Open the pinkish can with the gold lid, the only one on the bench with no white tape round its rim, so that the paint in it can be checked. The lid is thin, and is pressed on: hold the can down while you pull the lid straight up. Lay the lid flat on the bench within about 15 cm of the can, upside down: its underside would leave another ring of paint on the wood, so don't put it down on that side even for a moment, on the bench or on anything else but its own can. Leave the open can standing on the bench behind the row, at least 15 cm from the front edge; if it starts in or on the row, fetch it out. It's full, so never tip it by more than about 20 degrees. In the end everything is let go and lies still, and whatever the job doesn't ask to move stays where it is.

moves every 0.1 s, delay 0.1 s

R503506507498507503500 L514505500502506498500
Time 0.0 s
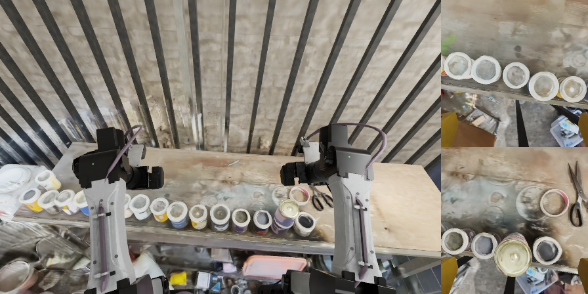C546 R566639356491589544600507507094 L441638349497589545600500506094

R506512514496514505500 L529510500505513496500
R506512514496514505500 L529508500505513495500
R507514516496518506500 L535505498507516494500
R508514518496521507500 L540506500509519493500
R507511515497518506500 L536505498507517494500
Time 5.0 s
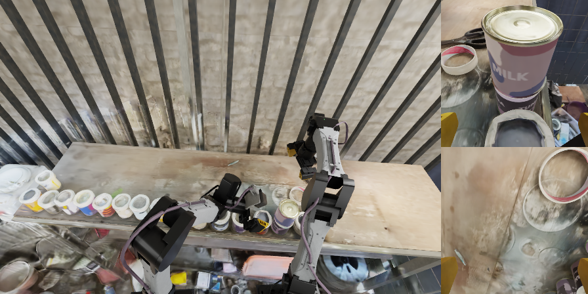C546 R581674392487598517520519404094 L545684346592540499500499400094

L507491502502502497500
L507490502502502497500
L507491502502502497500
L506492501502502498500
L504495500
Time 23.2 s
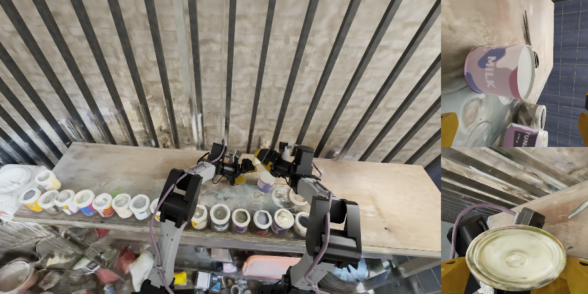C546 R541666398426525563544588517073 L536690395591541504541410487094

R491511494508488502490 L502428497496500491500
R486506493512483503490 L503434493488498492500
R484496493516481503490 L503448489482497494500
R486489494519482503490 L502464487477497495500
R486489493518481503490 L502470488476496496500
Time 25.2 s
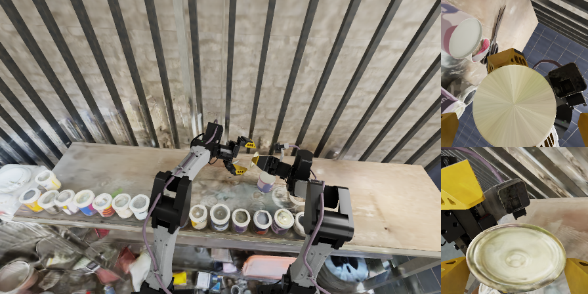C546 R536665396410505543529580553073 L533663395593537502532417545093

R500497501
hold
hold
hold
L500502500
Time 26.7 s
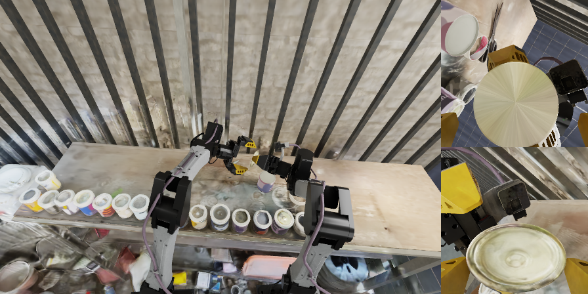C546 R536665396410504543530579553073 L533662395593536502532416544093

L512508503
L514510502
L515513502497499501500
L512514503497499502500
L509515503497499502500
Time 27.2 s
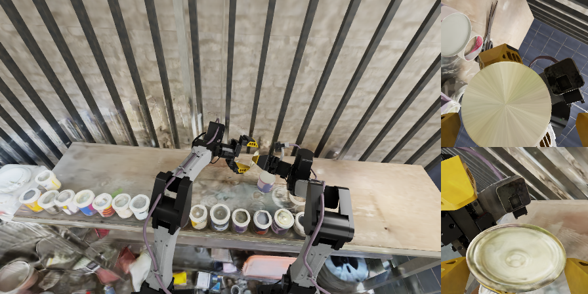C546 R536665396410504543530579553073 L536661395594534502530415542090

L507515503497499502500
L507515503497499502500
L507515503497499502500
L507515503497499502500
L506513503497499502500
L504509503
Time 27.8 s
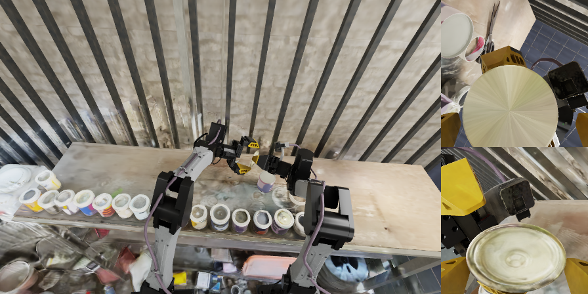C546 R536665396410504544530579553073 L537664395593536501532416545090

L501503503
hold
hold
hold
hold
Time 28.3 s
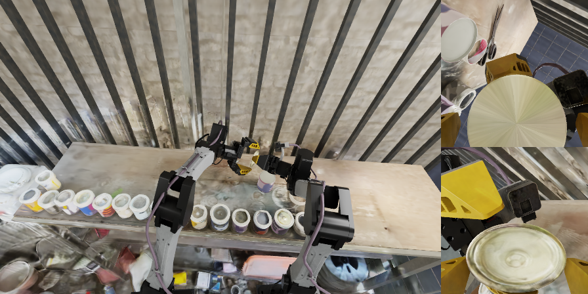C546 R536665396410504544530579553073 L537665396593537502532417545090

hold
L500500500500500499473
L500500500500500499473
L500501499500500500486
R499501498 L500501498499500500490
R499501498 L500501498499500500490
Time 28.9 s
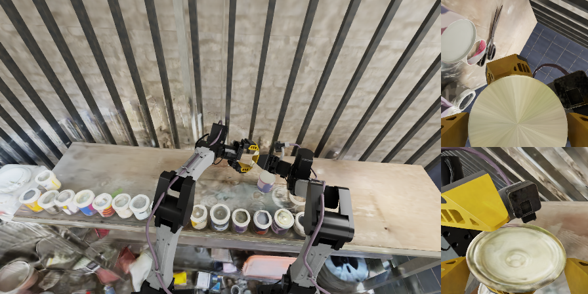C546 R536664397410504544530579554073 L537665396593536502531416545073

R499501498 L500501498499500500490
R499501498 L500501498
R499501498 L500501498
R499501498499499501516 L500501498
R499501498499499501516 L499501498
R499501498499499501511 L499501498
R500502498
R500502499
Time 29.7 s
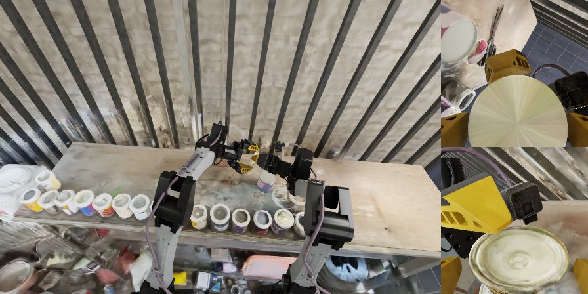C546 R536664397410504544529579553087 L537665396593536502531417546073

R500502499
R512501492
R523500485
R532498479 L499506500507504504490
R537494478503501499500 L498513500514507508490
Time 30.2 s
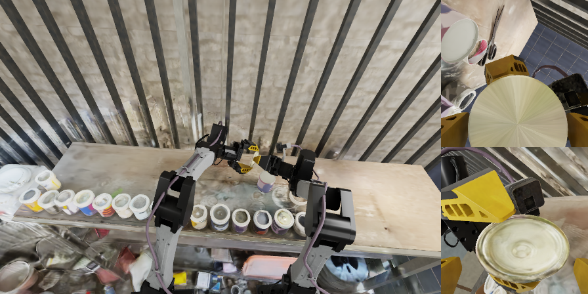C546 R540664393410504543528582550087 L537666395593538501533418547073

R535493476505499498500 L499517505522509511490
R534494476506499498500 L500519510527511512490
R523493484509498497500 L500524511528511514490
R513490494513498495500 L500526511528511514490
R506488501513498495500 L499526511529511515490
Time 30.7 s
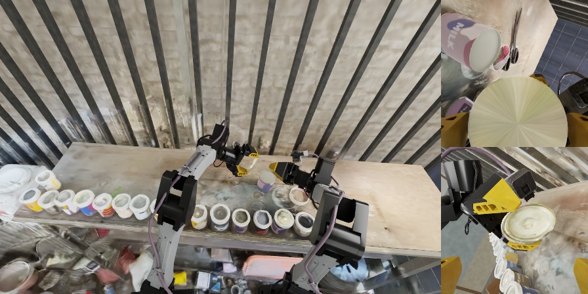C546 R551665385410505544526585545087 L536673394586551499550416523073

R505488503511499496500 L498525511528512515490
R505489503508500497500 L498526511527512516490
R505490503506500498500 L498527512527512516490
R505492503505500498500 L497528511527511516490
R504495502503500499500 L497528511526511516490
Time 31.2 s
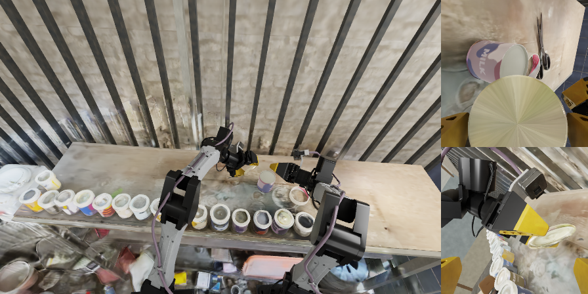C546 R552662385410504543528580553087 L536681395576564505564424490073

R502499501 L495532509524511517490
L494533507523511517490
L494533507524511518490
L494532506524511518490
L494528507524511518490
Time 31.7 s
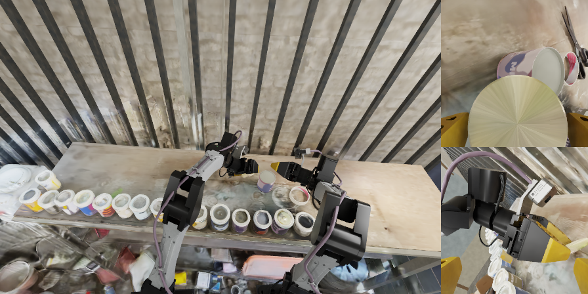C546 R552661385410503543529579554087 L535692396565574514573444461073

L493525507524510517490
L493522507525510517490
L492520506524510517490
L493515507525510517490
L494511508526510517490
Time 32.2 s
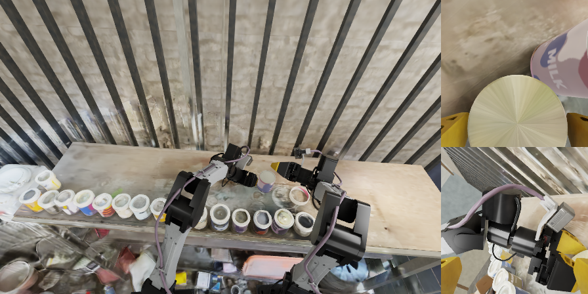C546 R552661385410503543529579554087 L534706396554580526574471439073

L494509508523509516490
L494506507520508514490
L494502508517506511490
L494501508513504508490
L496500507509502506490
